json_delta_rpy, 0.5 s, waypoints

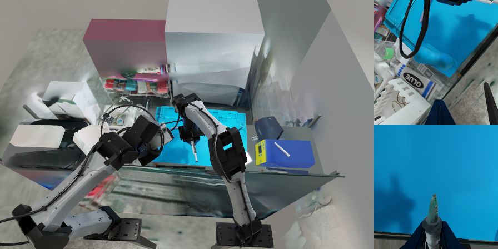R 353 -45 60, -13 -9 -99, 21 -98 6, 14. L 246 104 232, 51 -11 -85, -73 -58 -36, 0. Camera -99 -42 938, 53 3 -85, 4 -100 -1

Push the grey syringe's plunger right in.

{"right": {"position": {"x": 0.5, "y": -39.4, "z": 23.5}, "rotation": {"roll": 2.3, "pitch": -1.0, "yaw": -24.6}, "grip": 0.00}, "left": {"position": {"x": -7.4, "y": -45.8, "z": -44.5}, "rotation": {"roll": 7.6, "pitch": -1.6, "yaw": -12.7}}}
